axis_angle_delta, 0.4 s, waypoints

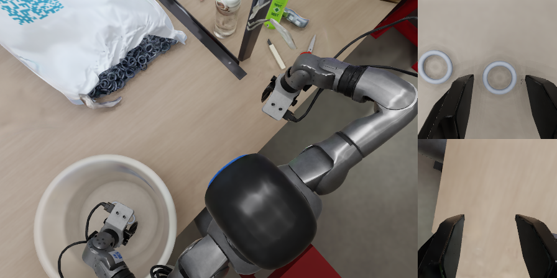R 163 -223 134, -1 33 -94, 94 32 10, 41. L 173 281 21, 13 -35 -93, -93 -38 2, 43. Camera 101 42 923, 12 -10 -99, -63 -77 0

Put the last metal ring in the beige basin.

right position: 0.0 0.0 0.0; rotation: -0.79 -0.50 0.35 0.1; gripper: 4.2
left position: 0.7 2.9 10.8; rotation: -0.73 -0.39 0.57 11.3; gripper: 4.4
